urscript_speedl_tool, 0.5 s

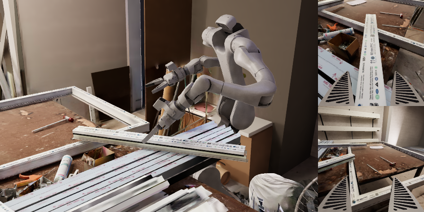R -55 635 2056, -88 36 -31, -34 -1 94, 119. L -51 735 1576, -62 76 22, 33 0 94, 119. Camera 887, 0 34 94, 100 0 0

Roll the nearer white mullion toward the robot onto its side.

speedl(in_tool([0.000, 0.000, 0.000, 0.00, 0.00, 0.00]), a=5) # right
rq_move(3) # right
speedl(in_tool([0.001, 0.000, 0.033, 0.00, 0.00, 0.00]), a=5) # left
rq_move(3) # left
